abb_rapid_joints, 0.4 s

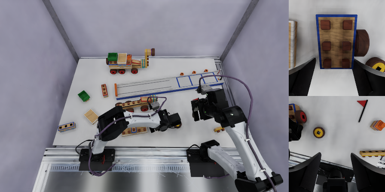R joints 17 47 58 -67 1 0, 177 -255 197, 56 15 -82, 27 -96 2, 66. L joints -72 116 80 -48 -32 -92, 180 -54 26, 54 8 -84, 35 -93 13, 76. Camera -173 15 960, 51 2 -86, 1 -100 -2
T_ROB_R: MoveAbsJ [16.6,47.0,58.2,-66.7,1.2,0.1], vmax, fine, tool0;
T_ROB_R: g_MoveTo 65.6;
T_ROB_L: MoveAbsJ [-72.1,116.3,80.5,-48.5,-32.5,-92.3], vmax, fine, tool0;
T_ROB_L: g_MoveTo 76.3;

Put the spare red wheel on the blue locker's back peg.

T_ROB_R: MoveAbsJ [16.6,47.0,58.2,-66.7,1.2,0.0], vmax, fine, tool0;
T_ROB_R: g_MoveTo 66.5;
T_ROB_L: MoveAbsJ [-72.9,113.6,82.7,-54.2,-32.3,-93.1], vmax, fine, tool0;
T_ROB_L: g_MoveTo 77.9;
